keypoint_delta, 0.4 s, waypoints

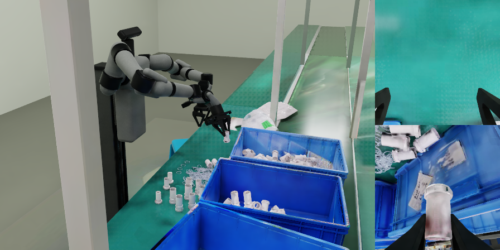R 175 656 1687, 36 83 -43, 83 -9 54, 23. L 77 708 1989, 1 100 -1, 32 1 95, 89. Camera 848, 0 34 94, 100 0 0

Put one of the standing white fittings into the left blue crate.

R528442463513496503497494487
